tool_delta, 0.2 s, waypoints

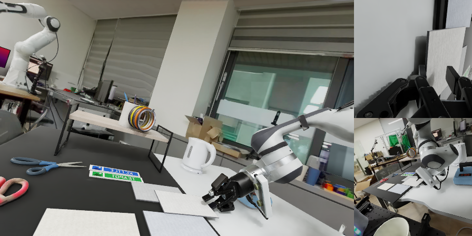R 182 238 573, -76 57 -32, -53 -82 -22, 35. Camera 264, 0 0 100, 95 -30 0

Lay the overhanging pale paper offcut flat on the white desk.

R498508509500497502501
